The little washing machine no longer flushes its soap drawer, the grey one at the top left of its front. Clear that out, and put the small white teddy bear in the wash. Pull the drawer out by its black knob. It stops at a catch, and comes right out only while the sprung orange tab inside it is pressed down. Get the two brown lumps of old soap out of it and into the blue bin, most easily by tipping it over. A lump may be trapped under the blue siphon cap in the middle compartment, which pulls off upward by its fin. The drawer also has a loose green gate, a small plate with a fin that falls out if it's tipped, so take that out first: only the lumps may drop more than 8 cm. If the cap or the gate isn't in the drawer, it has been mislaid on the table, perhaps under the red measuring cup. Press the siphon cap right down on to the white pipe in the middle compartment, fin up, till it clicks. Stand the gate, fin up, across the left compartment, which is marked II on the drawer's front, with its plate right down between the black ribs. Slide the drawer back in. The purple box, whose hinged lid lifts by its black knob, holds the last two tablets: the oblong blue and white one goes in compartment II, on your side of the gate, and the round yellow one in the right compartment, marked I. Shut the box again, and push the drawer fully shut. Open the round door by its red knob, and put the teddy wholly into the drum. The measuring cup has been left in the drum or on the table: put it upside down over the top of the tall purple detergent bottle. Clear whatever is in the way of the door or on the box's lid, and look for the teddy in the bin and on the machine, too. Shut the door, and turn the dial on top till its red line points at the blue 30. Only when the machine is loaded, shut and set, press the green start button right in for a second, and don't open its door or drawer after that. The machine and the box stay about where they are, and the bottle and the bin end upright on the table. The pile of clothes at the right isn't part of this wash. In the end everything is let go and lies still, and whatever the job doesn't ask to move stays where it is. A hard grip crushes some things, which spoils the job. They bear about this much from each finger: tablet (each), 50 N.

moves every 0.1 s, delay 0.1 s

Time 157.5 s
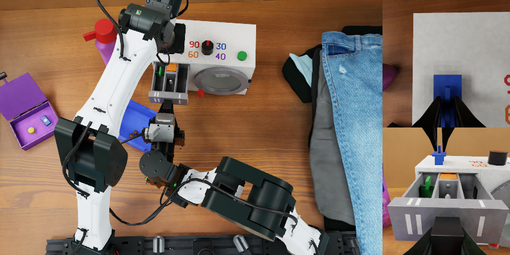C571 R483693333510496599600499490020 L479677369499589545600505492012

L500496500
L500496500
L500496500
L500497501
L500498501
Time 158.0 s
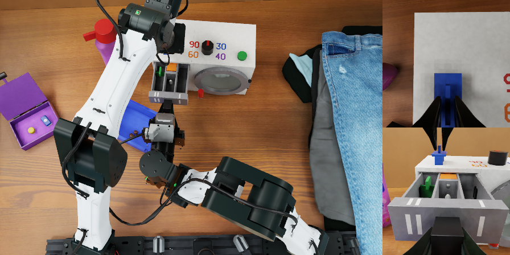C571 R483693333510496599600499490020 L479676369500589545600504492012

L500498501
L501499501
hold
L500497501
L500495501
L501495501500500499488
L501494503501500499488
L502495504
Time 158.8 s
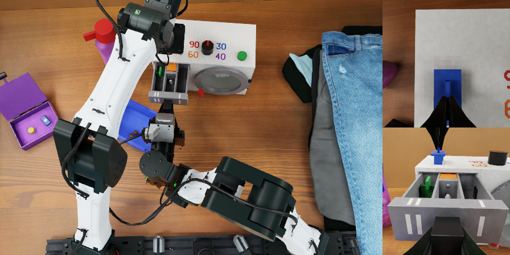C571 R483693333510496599600499490020 L478675368499590544600505492003

L501497503
L501498504
L501498504
L501499503
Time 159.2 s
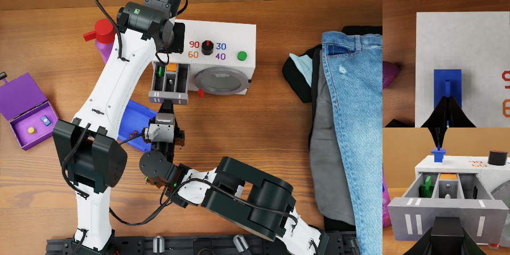C571 R483693333510496599600499490020 L478674369500589545600504492003

L501502502
L500504501
L500504501
L500505501
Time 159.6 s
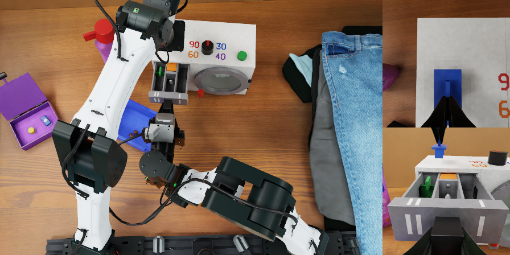C571 R483693333510496599600499490020 L479673369500589546600504492003

L501505501
L500505500
L500505501
L500505501
L500505500
L500504500
L500502500
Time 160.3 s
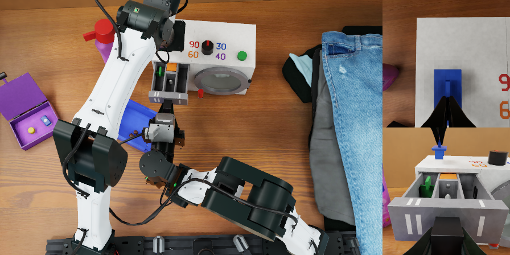C571 R483693333510496599600499490020 L479674369500589545600504492003

hold
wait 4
L500499500
L500496500
L500489499
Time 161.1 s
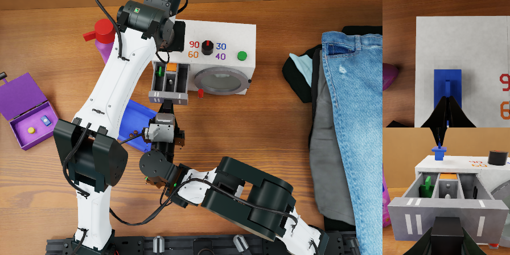C571 R483693333510496599600499490020 L479674369499590544600504492003

L501482498
L501480489503500499498
L502481480504500498498
L503487466504500498498
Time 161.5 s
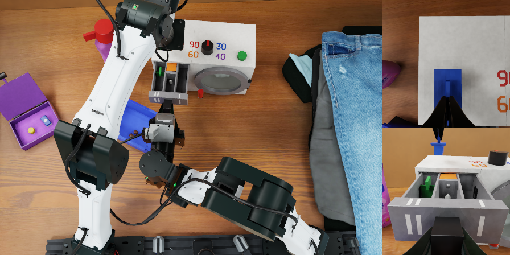C571 R483693333510496599600499490020 L478674367499591542600505492003

L503482458507500497498
L502480460508500497498
L499485465507499498498
L497493473506499499498
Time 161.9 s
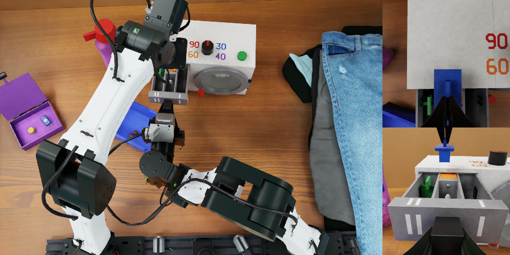C571 R483693333510496599600499490020 L481672355503588547600501491003

L496498477504498500498
L496497480504498500498
L497494484505498500498
L497490488505499499498
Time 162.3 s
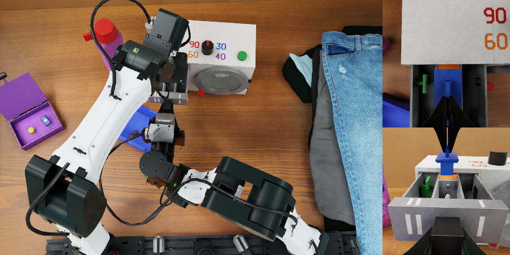C571 R483693333510496599600499490020 L481675349503588547600501492003

L497490489505499500498
L496492490505499500498
L497493489505499500498
L497494489505499500498
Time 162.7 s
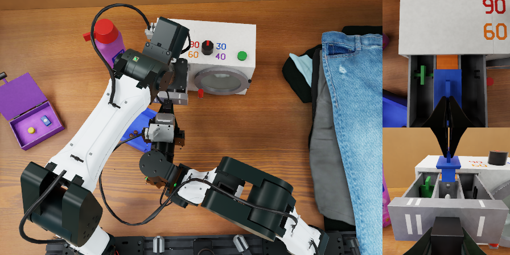C571 R483693333510496599600499490020 L481677346503588548600501492003

L497492491505499500498
L496491493504499500498
L496489495504499500498
L496489496504499500498
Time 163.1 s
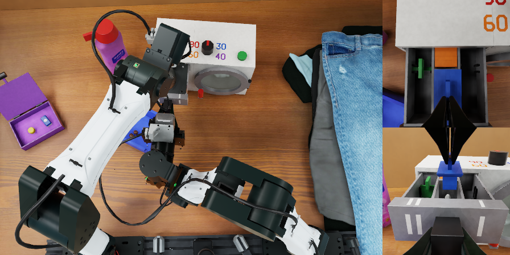C571 R483693333510496599600499490020 L481677345503588548600501492003

L496489496504499500498
L496489496504499500498
L497490497504499500498
L498494499
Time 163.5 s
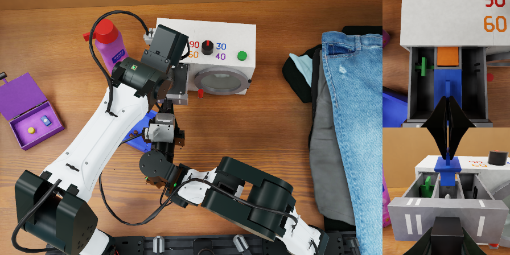C571 R483693333510496599600499490020 L480675345503586551600500492003

hold
L500502500
hold
hold
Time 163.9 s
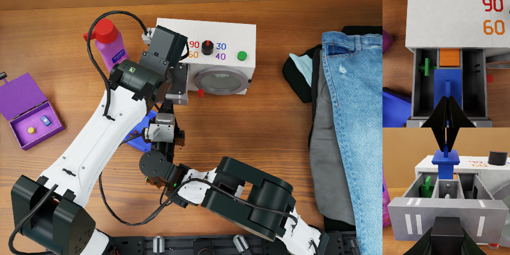C571 R483693333510496599600499490020 L480674344503586552600501493003

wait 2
L501503498
L501506496498500501498
L501506494
L500503496
L499503497
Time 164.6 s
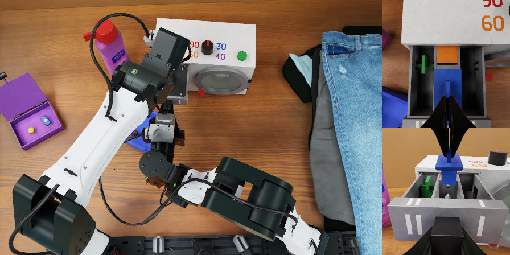C571 R483693333510496599600499490020 L481676343503586551600501493003

L499501499
L499500499
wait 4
L498501498
L498502498
